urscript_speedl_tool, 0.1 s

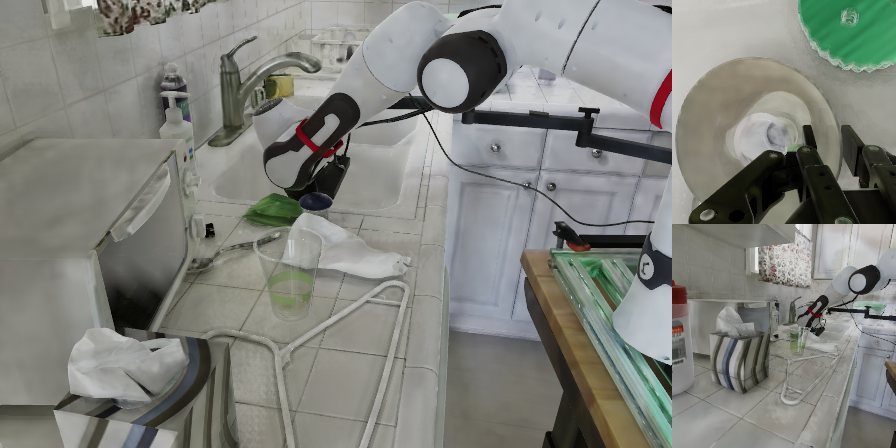R -30 627 1132, 31 94 13, -27 21 -94, 27. Camera 673, 0 46 89, 100 0 0

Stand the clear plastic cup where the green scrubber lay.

speedl(in_tool([0.004, 0.000, -0.073, 0.00, 0.00, 0.00]), a=5)
rq_move(182)
